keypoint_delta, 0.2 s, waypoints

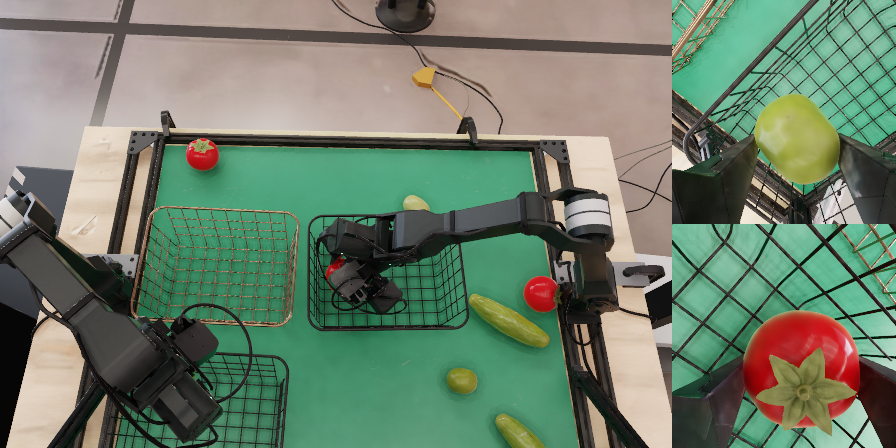R 36 972 325, -40 91 3, -62 -30 73, 64. L -233 842 107, -5 100 0, 70 4 -72, 48. Camera 1019, 2 91 41, 100 -2 0

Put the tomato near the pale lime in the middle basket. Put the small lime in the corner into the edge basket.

R501505500505504492489493511 L495545459476498502510502470
